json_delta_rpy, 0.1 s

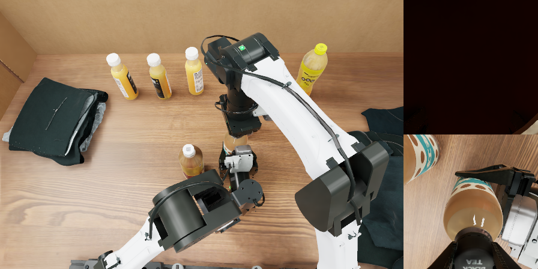R 340 -38 193, -2 -1 -100, -96 -28 3, 29. L 355 -37 71, 99 12 -3, 12 -99 -1, 58. Camera 49 8 752, 44 7 -89, 4 -100 -6

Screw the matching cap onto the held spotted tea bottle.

{"right": {"grip": 0.20}, "left": {"position": {"x": -1.0, "y": -0.9, "z": -0.7}, "rotation": {"roll": 0.1, "pitch": 0.1, "yaw": -0.2}, "grip": 1.00}}
